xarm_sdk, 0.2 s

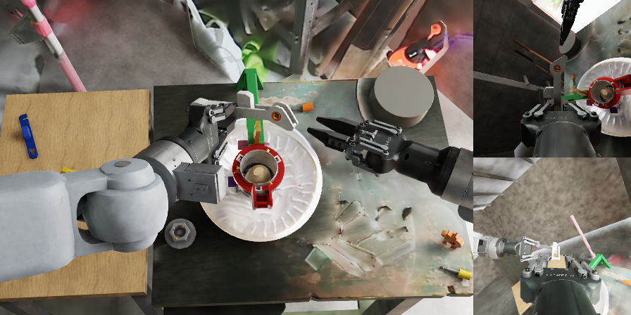R 504 -27 230, 37 92 -12, 78 -38 -50, 36. L 539 101 197, 76 -36 -53, -61 -13 -78, 16. Camera 92 60 959, 43 4 -90, 8 -100 0
right.set_servo_cartesian([504.1, -26.6, 229.8, -103.3, -59.3, -10.6])
right.set_gripper_position(301)
left.set_servo_cartesian([538.8, 100.7, 197.1, -124.3, -18.7, -103.0])
left.set_gripper_position(133)

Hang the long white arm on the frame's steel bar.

right.set_servo_cartesian([508.9, -17.2, 225.5, -102.1, -57.8, -11.7])
right.set_gripper_position(304)
left.set_servo_cartesian([539.3, 100.4, 197.2, -124.3, -18.7, -103.0])
left.set_gripper_position(0)
